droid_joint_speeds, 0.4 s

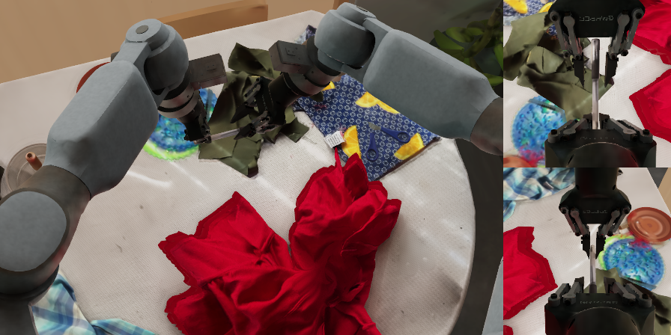R joints 14 49 -66 67 44 -16 -58, 590 -129 130, 8 61 -79, 99 -14 0, 31. L joints -24 -88 85 -44 -42 28 65, 597 -77 117, -3 -21 -98, -99 14 0, 11. Camera 85 26 1236, 36 -13 -93, -34 -94 0

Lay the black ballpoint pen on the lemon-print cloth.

[-0.03, 0.03, 0.00, -0.02, 0.00, 0.01, 0.03, 0.70, 0.00, 0.00, 0.00, 0.00, 0.00, 0.00, 0.00, 1.00]
